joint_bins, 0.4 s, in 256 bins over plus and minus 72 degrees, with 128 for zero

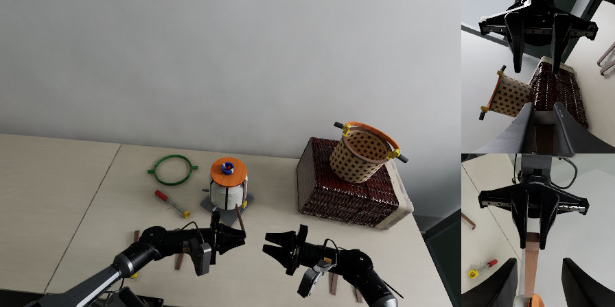R joints 17 52 -29 -84 -62 2, 141 -68 330, 23 97 -3, 36 -5 93, 35. L joints -35 62 -34 76 -47 2, 153 8 321, 17 -98 -12, -42 4 -90, 16. Camera -111 36 962, 66 2 -75, 6 -100 3

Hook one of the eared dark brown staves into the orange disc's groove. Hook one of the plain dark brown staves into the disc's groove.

128 128 128 128 128 128 90 128 128 127 130 125 128 0
